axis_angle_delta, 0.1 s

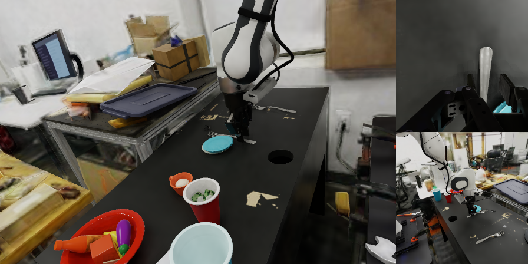R 542 -108 22, -2 1 -100, 14 99 0, 36. Camera 231 542 445, 53 -71 -46, -84 -49 -22

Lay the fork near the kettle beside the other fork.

position: 0.2 -0.1 -0.6; rotation: -0.33 -0.92 -0.20 0.9; gripper: 3.6
